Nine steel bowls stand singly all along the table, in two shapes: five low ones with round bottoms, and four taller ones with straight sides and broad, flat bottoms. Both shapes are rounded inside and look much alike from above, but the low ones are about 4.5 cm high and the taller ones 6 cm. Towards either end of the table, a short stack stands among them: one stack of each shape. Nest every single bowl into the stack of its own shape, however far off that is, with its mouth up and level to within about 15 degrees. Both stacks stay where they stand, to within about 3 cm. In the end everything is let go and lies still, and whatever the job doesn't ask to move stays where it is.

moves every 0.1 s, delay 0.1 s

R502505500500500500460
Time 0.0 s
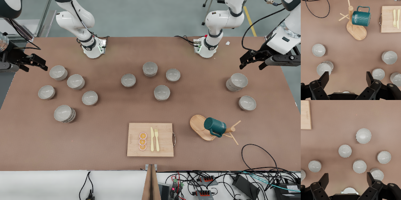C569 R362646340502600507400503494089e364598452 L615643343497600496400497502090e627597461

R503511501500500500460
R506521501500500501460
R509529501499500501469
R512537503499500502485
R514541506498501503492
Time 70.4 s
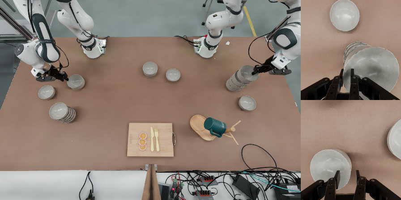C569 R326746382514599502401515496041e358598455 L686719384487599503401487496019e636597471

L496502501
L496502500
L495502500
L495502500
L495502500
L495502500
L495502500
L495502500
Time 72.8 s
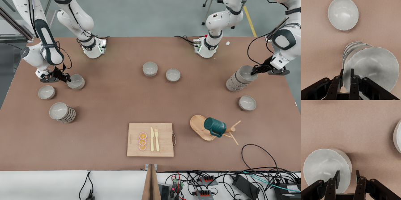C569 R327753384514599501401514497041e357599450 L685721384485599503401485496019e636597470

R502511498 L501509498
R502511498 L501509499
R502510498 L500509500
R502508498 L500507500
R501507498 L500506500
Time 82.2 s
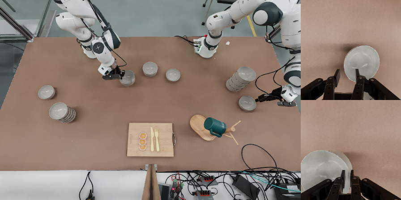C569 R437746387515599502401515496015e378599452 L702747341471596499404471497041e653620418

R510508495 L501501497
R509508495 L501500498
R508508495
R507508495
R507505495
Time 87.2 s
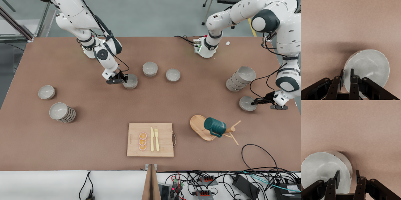C569 R441757384516599502401516496041e380604438 L700759339472596499404472497018e654625413

R496490501 L496488505
R493479502 L491479505
R491468501 L486469504
R480460499 L475462503
R470455498499500502500 L465458504
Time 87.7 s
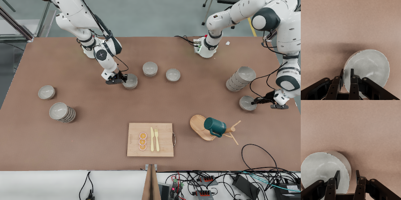C569 R440755384517599504402517495041e380603440 L699757339472596498404471497018e653623415

R460458499499500503500 L455460506
R453463501499500504500 L451463509
R448470502499500504500 L450468511503500499490
R447475502499499504500 L452472512503500498490
R447479502499499504500 L454476511503500498490
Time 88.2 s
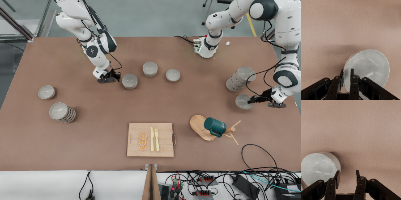C569 R427744380513599503401513493041e376599453 L683746338469595497405469498018e646615421

R447482502499499504500 L455478510503500497490
R447484502498499504500 L455479510503499497490
R446485502498498505500 L456480509502499496490
R445486502498498506500 L455481508502499496490
R444486502498497507500 L456482508502500496490
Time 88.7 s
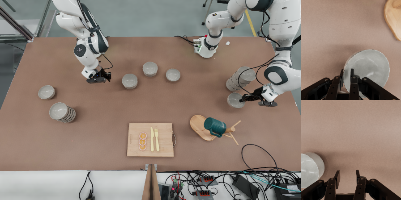C569 R410740377510599503401510491041e373597460 L664741339469595498405469498018e640609428

R444487501498497507500 L455483508502500497490
R444488501498497507500 L456483508502499497490
R444489501498497507500 L457484507501499497490
R444489502499497507500 L457485507501499496490
R444490502499497508500 L456486506501499496490
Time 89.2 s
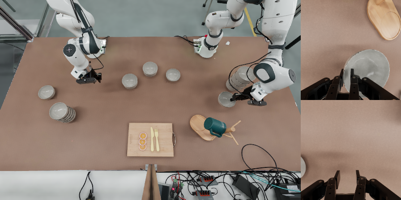C569 R392738374503600501401504487041e371597463 L646738339469595498405469498018e635606433

R445490502499497508500 L456486506501499496490
R446491502498497508500 L456487506501499496490
R446491502498496507500 L457487505501500497490
R446492502498496507500 L457488505501500497490
R446492501498496507500 L457488504501499497490
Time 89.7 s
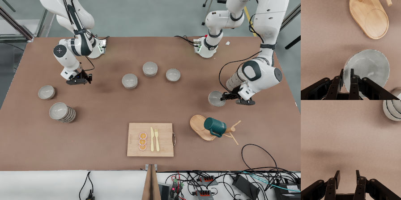C569 R373738372496600500402496483041e370597464 L627736340469595499405469498018e631604436

R447493500498497507500 L456489504501499497490
R448493499497497507500 L456489503500499497490
R449494498497497507500 L455490503500499497490
R449496498497496507500 L455490503500499497490
R449498497498496507500 L455490503500498497490
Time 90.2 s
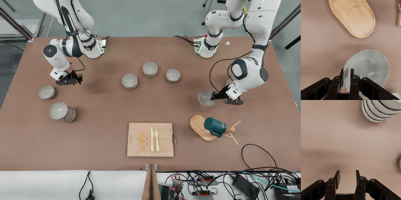C569 R354737370489599499403489479041e368597463 L609736340469595500405469499018e627603437

R450500497498497506500 L455490502500498497490
R451502496498497505500 L456491502500499497490
R451504494499497505500 L456492501
R451506493499497505500 L456493500
R451506491499497505500 L455494499500499497490
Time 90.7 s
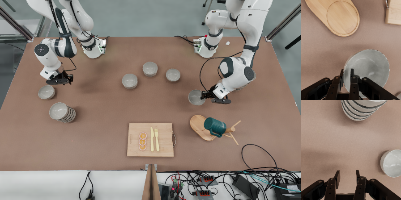C569 R336736369482598496405481476041e366597461 L591735342469595500405469498018e623603438

R451507489499497504500 L455496497500499497490
R450507489500497504500 L454497495500499497490
R450508489500497504500 L454499493500499497490
R450509488500498504500 L453500491500499497490
R451512488499498503500 L451502488500499497490
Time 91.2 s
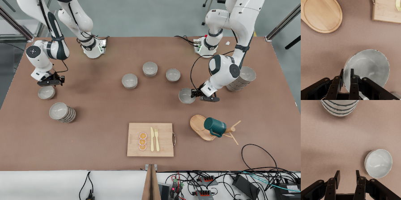C569 R318738367477597494407476473041e361598455 L573734344469595499405469498018e619603438

R452515488499498503500 L450503487
R458519489 L449504486
R464522490 L449505486
R474522491 L449505486
R482521492 L449506486
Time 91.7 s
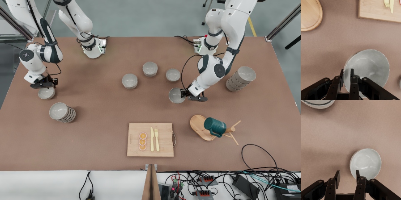C569 R303743364475596493408474472041e354600446 L555735345470595499405470498018e614606435

R489514493 L448506486
R494507494 L447506486
R496501495 L447506486
R497498496 L447507486
R497498497 L447507486
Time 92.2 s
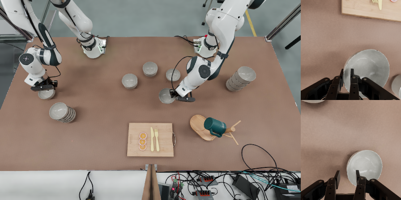C569 R300748363475597494408474470041e350602440 L538736345470595500405470498018e608610430

R498498498 L446508486
R498499499 L446509486
L446510486
L446512486
L446513486
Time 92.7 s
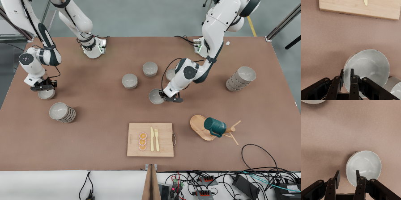C569 R300748363475597493408474469041e350602440 L520739345470595500405470498018e601615425

L449515486
L455515486
L462514486
L471514485499499497490
L478513485499498497490
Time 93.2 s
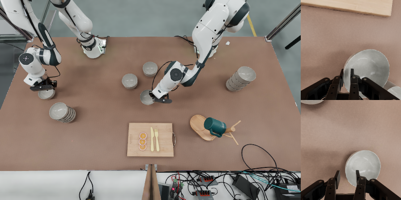C569 R299748362474596493408473471041e350602441 L504744345469595500405469498018e593623421

L483512486499498497490
L486511487499498497490
L488508487499499497490
L490508488498499497490
L492508488498499497490
